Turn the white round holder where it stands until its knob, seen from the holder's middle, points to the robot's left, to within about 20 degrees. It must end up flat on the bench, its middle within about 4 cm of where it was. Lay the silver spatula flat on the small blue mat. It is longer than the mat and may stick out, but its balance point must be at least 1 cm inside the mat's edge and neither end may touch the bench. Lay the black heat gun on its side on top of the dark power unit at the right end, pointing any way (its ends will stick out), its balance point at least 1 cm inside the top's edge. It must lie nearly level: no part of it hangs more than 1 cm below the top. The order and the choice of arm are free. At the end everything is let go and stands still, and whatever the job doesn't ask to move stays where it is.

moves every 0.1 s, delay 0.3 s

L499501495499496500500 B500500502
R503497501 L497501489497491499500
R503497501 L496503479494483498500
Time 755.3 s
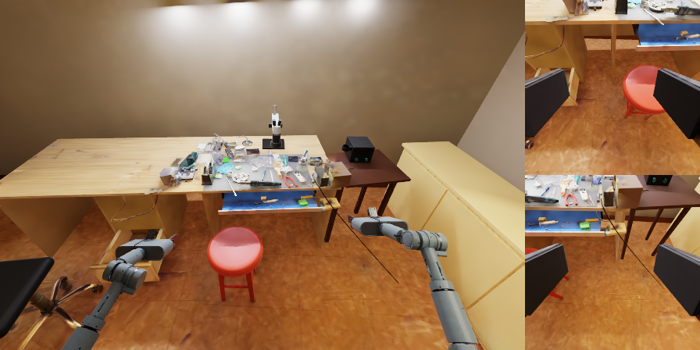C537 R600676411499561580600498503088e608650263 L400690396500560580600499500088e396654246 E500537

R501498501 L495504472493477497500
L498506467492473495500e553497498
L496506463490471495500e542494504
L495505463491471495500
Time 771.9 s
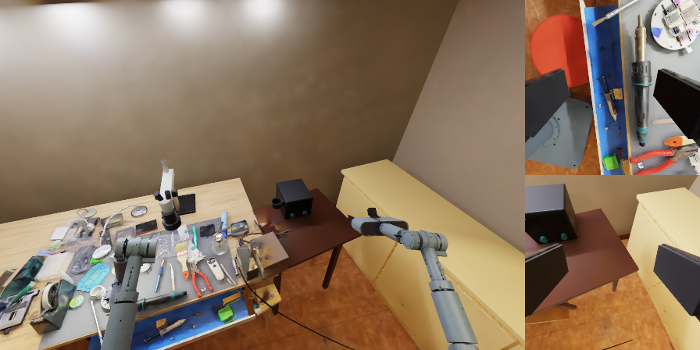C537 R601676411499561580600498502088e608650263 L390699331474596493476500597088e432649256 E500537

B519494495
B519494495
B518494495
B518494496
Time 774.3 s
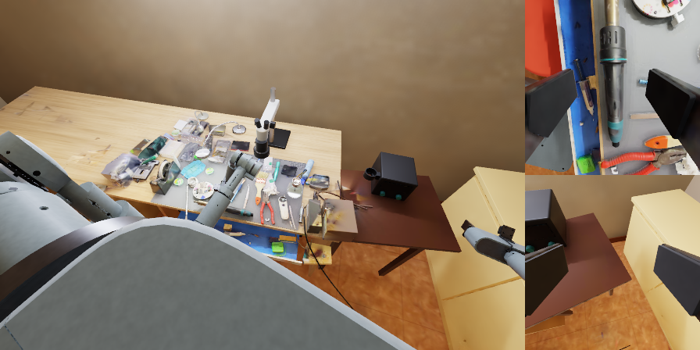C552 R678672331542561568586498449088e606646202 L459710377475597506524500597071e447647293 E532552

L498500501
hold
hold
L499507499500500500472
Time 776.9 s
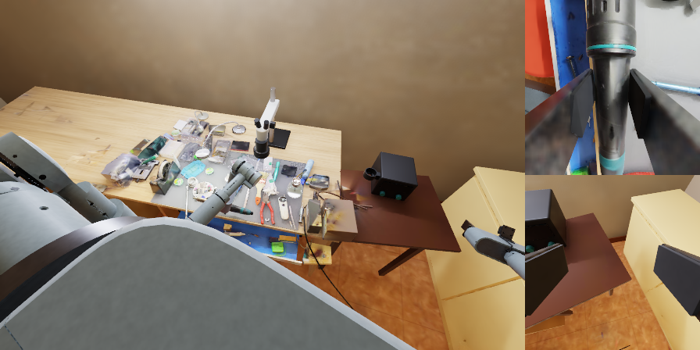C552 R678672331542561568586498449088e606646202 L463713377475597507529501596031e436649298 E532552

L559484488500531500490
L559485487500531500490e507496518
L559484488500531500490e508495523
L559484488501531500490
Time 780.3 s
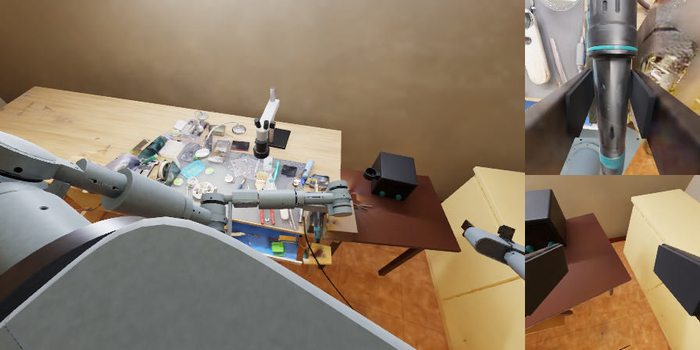C552 R678672331542561568586498449088e606646202 L555706365502596526599501489043e467630328 E532552

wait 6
L500491500
L500482500
L500471500
L498464501499501500500
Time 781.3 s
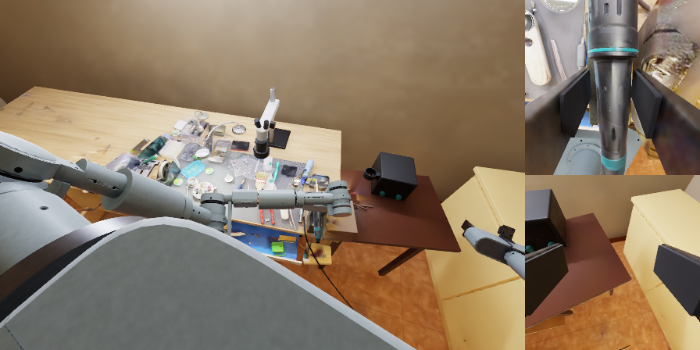C552 R678672331542561568586498449088e606646202 L555705365502596526599500489040e467629328 E532552

L489475504499508500540
L479488506499514500540
L464500510498521501530
L454508513498527501510
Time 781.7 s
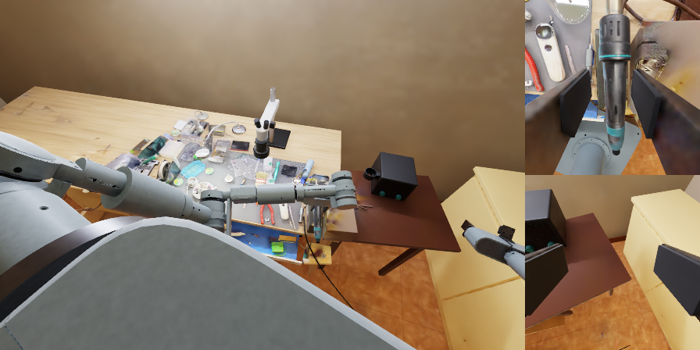C552 R678672331542561568586498449088e606646202 L554693365503597526599501485049e464629331 E532552

L449509515498529501500
L444510517498530503500
L444509517498531503500e440498517
L446510517498530502500e443495513
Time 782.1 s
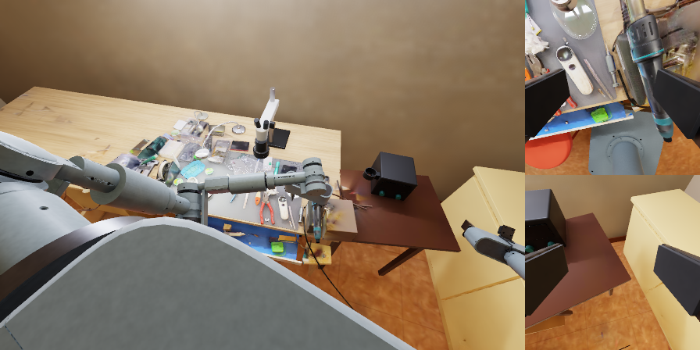C552 R678672331542561568586498449088e606646202 L536693370511597519585501447087e442632341 E532552

L446510515498529502500
L444509516499530503500
L445509516500531504500
L446509516500531504500
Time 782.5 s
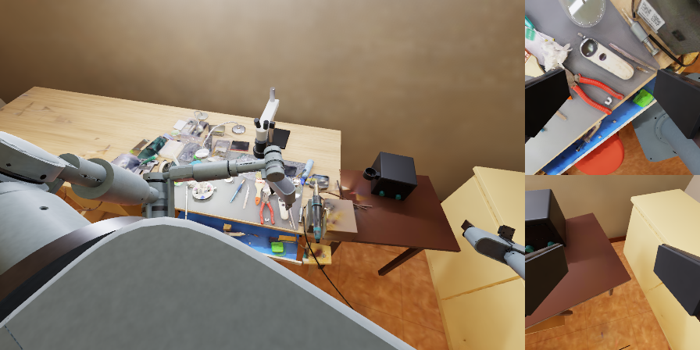C552 R678672331542561568586498449088e606646202 L513698376515598509549500413087e417628349 E532552

L446509516500530504500
L445508516500530504500
L445508515500530503500e465478505
L445508516501530503500e467479503
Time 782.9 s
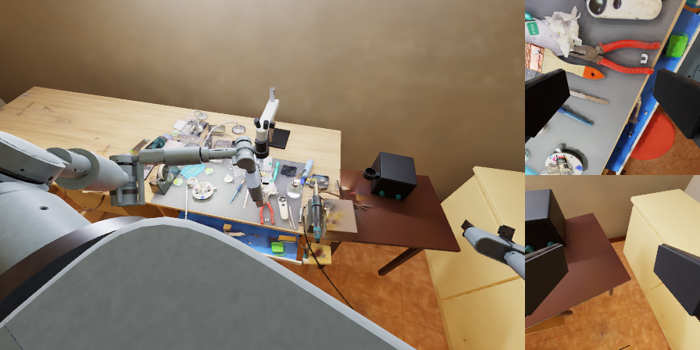C552 R678672331542561568586498449088e606646202 L493701382513599502509501400087e399620356 E532552

L446509515501530504500
L446509515502530504500
L446508515502530503500
L445508515502530503500
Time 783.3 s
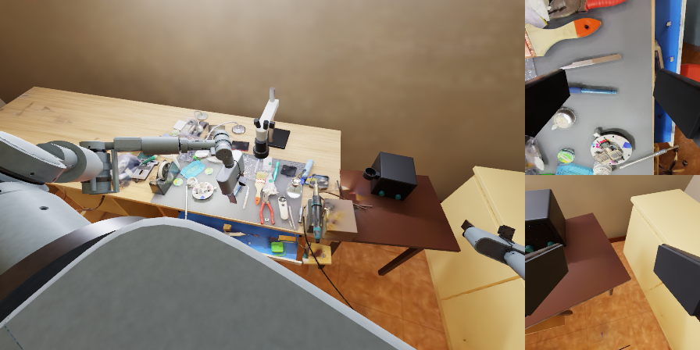C552 R678672331542561568586498449088e606646202 L468704389507600497455501410087e383608359 E532552

L446508515502529503500e474480495
L446508515503530502500e475482494
L455509510502525502500
L461506509502520502500
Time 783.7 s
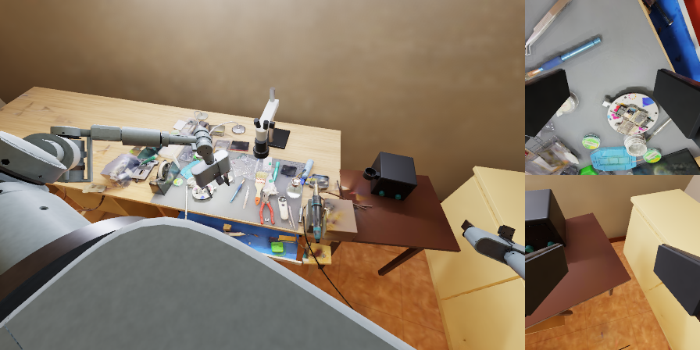C552 R678672331542561568586498449088e606646202 L445708395501600498419500442087e372597360 E532552

L474504507501514501500
L483503504500508501500
L493501501500504500500
L497500500
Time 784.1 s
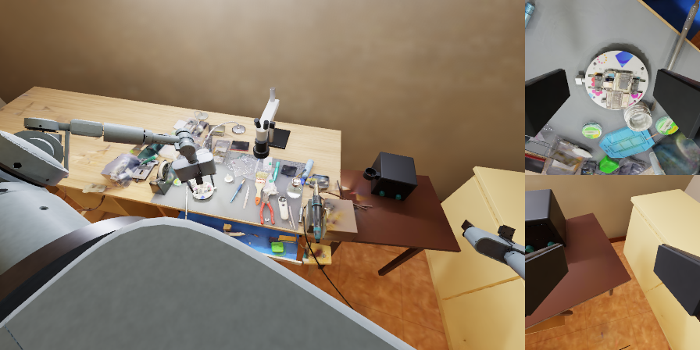C552 R678672331542561568586498449088e606646202 L429710400499600501405500470087e364591358 E532552

hold
hold
hold
L501505503500501500493
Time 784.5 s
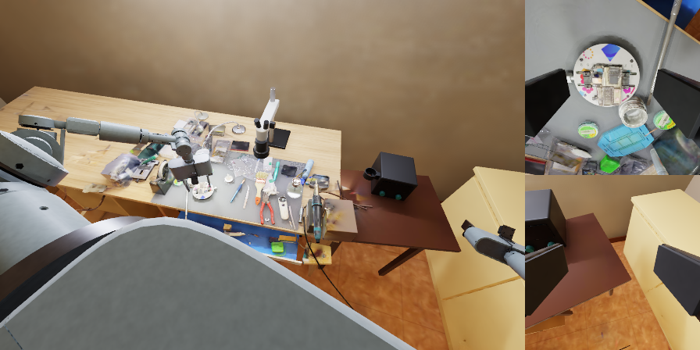C552 R678672331542561568586498449088e606646202 L427711400500600501404500474087e364590358 E532552

L503511506500502500493
L503517507500503500500
L504521507500504500500
L502517504
L501512500
L501508499e502511495
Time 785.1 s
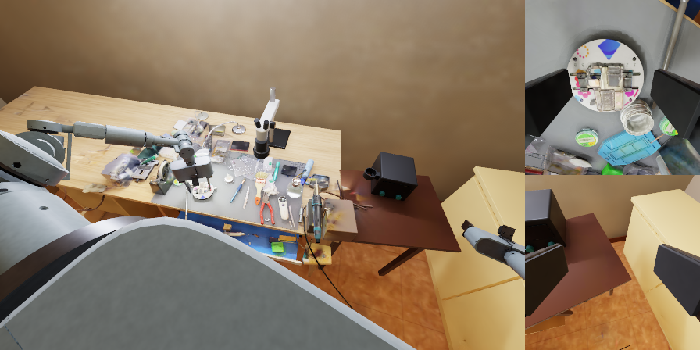C552 R678672331542561568586498449088e606646202 L427718402499600500402499478081e366594358 E532552

L500507500e502510495
L500505500500500500476
L500501500500500500476
L500500500500500500491
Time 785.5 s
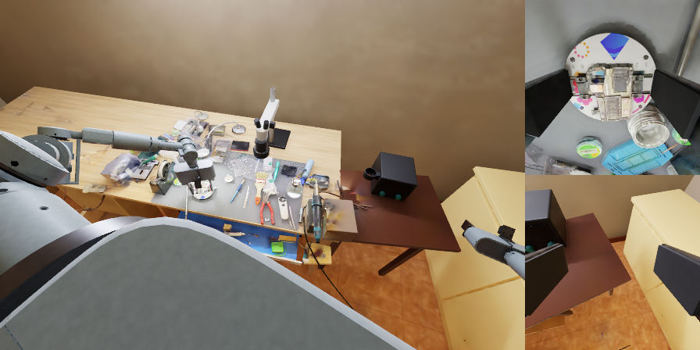C552 R678672331542561568586498449088e606646202 L428722402499600500402499479081e368598357 E532552

L500500500500500500491
L500500499500500500491
hold
hold
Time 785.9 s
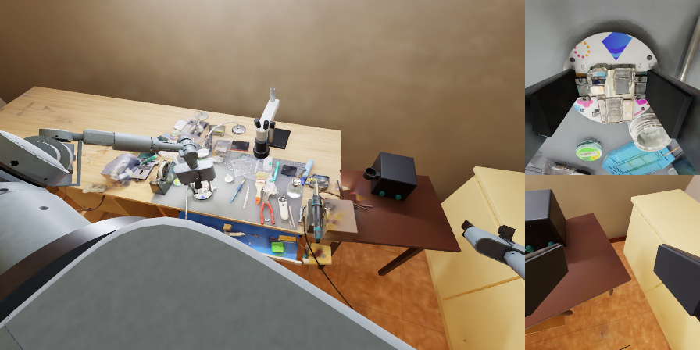C552 R678672331542561568586498449088e606646202 L429722403500600501402500479068e368599357 E532552

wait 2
L500496499500498500490
L501492497500496500490
L502495490500488500490
L503498484500481500490
L504500477500474500490
L505500474500469500490
L505501477500468500490
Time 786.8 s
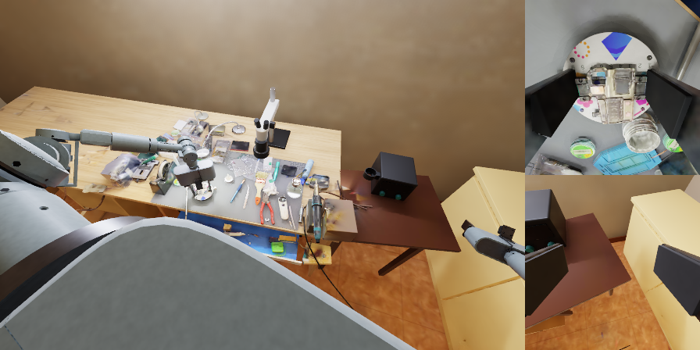C552 R678672331542561568586498449088e606646202 L429721398499600500408499461068e367599355 E532552

L504501483500467500490
L502501490499467500490
L501501496500467500490
L500500498500466500490
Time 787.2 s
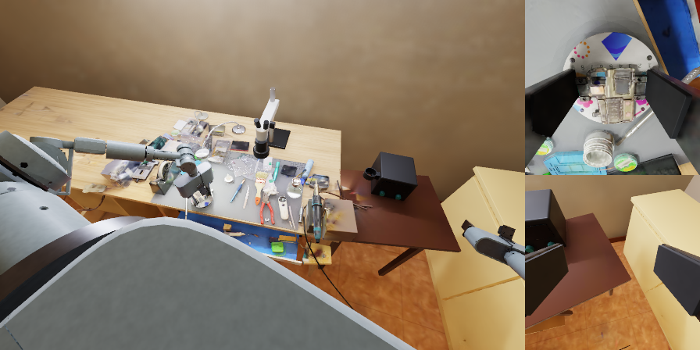C552 R678672331542561568586498449088e606646202 L431721389499600501439500421068e364602351 E532552

L500500498500467499490
L500500500500467499490
L500501500500467500490e502517485
L500500503500467500490e504519484
